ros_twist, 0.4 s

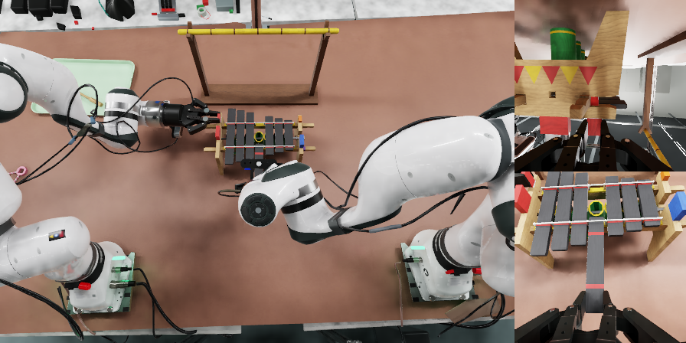R 209 19 135, 45 -1 -90, -4 -100 -1, 27. L 448 152 149, -10 -100 0, 100 -10 0, 20. Camera -90 16 1039, 36 1 -93, -3 -100 -2

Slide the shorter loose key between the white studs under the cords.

right_twist: {linear: {x: 0.000, y: -0.002, z: 0.000}, angular: {x: 0.00, y: 0.00, z: 0.00}}
right_gripper: {position: 0.000}
left_twist: {linear: {x: 0.000, y: 0.000, z: 0.000}, angular: {x: 0.00, y: 0.00, z: 0.00}}
left_gripper: {position: 0.000}
